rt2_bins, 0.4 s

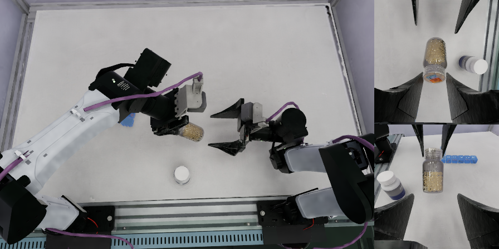R 227 -82 103, 13 99 -1, 99 -13 -1, 80. L 236 17 135, -10 -65 -75, -99 -1 14, 40. Camera 30 1 795, 30 -1 -95, -3 -100 0

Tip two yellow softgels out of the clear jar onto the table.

0 128 128 128 128 128 128 23 128 127 128 128 127 128 174
